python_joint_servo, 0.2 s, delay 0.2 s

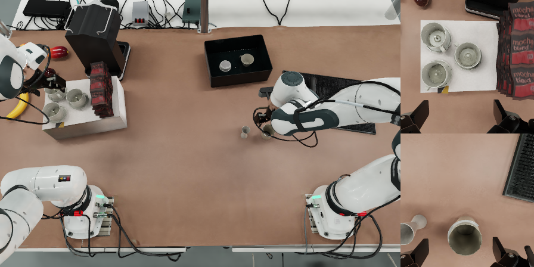R joints 29 -6 8 -154 0 149 31, 325 -284 105, 0 -1 -100, 10 -100 1, 89. L joints 4 -47 5 -152 4 115 -4, 348 588 345, 17 3 -98, 16 -99 0, 90. Camera -191 18 1187, 40 1 -92, 0 -100 -1
right.servo_j([0.505, -0.104, 0.136, -2.690, 0.006, 2.596, 0.545])
right.gripper.move(0.089)
left.servo_j([0.061, -0.822, 0.080, -2.652, 0.075, 2.011, -0.063])
left.gripper.move(0.090)

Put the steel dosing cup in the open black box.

right.servo_j([0.503, -0.165, 0.148, -2.742, 0.050, 2.591, 0.516])
